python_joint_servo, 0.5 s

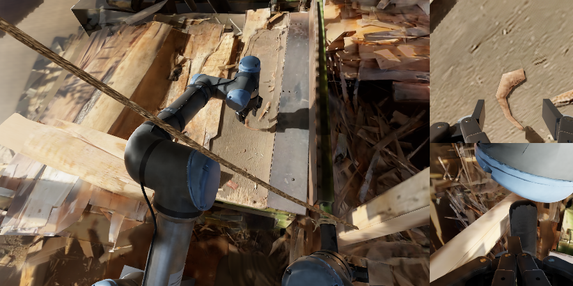R joints -39 -29 -135 -118 66 -130, 225 -329 246, 21 -40 -89, -1 91 -41, 0. L joints -99 -143 -56 -71 90 -61, 778 -40 51, 0 0 -100, 77 -63 0, 62. Camera 161 -121 861, 48 22 -85, 23 -97 -12
right.servo_j([-0.677, -0.507, -2.349, -2.064, 1.146, -2.267])
right.gripper.move(0.000)
left.servo_j([-1.730, -2.494, -0.978, -1.245, 1.576, -1.056])
left.gripper.move(0.062)

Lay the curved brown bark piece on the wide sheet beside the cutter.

left.servo_j([-1.723, -2.512, -0.982, -1.225, 1.576, -1.050])
